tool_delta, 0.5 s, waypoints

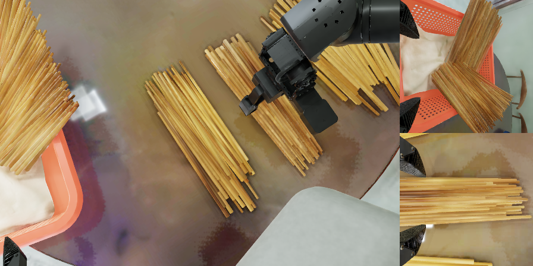R 144 970 279, -1 100 0, -84 0 -55, 79. L -360 786 -17, -26 59 77, 95 2 31, 92. Camera 989, 0 98 21, 100 0 0

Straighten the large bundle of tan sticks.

R522503420500499500513
